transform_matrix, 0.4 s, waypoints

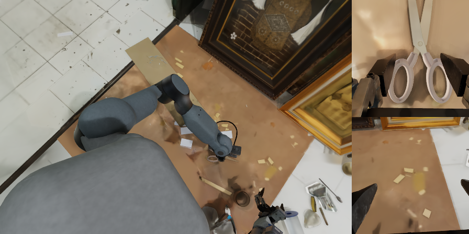R 433 -332 240, 81 21 -55, 25 -97 0, 101. L 400 -58 41, 17 -17 -97, -71 -71 0, 56. Camera 108 11 1199, 15 23 -96, 84 -55 0
right matrix: 0.528 0.247 0.813 0.433 0.138 -0.969 0.206 -0.332 0.838 0.003 -0.545 0.240; gripper: 0.101
left matrix: 0.686 -0.709 0.166 0.400 -0.688 -0.706 -0.169 -0.058 0.237 0.002 -0.972 0.041; gripper: 0.056

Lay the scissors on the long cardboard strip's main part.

left matrix: 0.685 -0.710 0.166 0.396 -0.689 -0.704 -0.171 -0.062 0.238 0.003 -0.971 0.015
